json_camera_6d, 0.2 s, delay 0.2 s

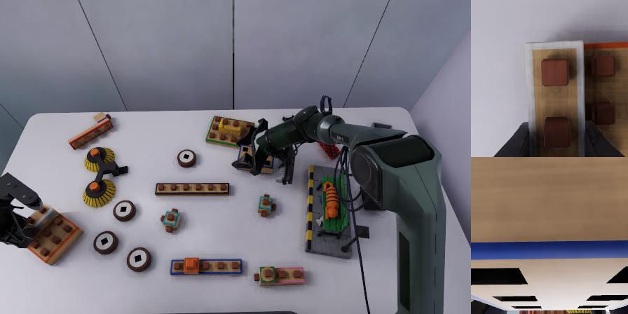R 12 -8 801, -70 29 66, -17 82 -54, 63. L -468 156 668, 14 34 93, 85 44 -29, 31. Camera 704, 0 -55 -83
{"right": {"position": [0.012, -0.008, 0.801], "rotation": [0.698, 0.488, 0.524, -0.172, 0.825, -0.539], "gripper": 0.063}, "left": {"position": [-0.468, 0.156, 0.668], "rotation": [0.507, -0.832, 0.228, 0.851, 0.439, -0.289], "gripper": 0.031}}

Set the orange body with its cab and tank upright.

{"right": {"position": [0.012, -0.008, 0.801], "rotation": [0.697, 0.488, 0.525, -0.172, 0.825, -0.538], "gripper": 0.023}, "left": {"position": [-0.466, 0.158, 0.669], "rotation": [0.506, -0.832, 0.227, 0.851, 0.439, -0.289], "gripper": 0.046}}
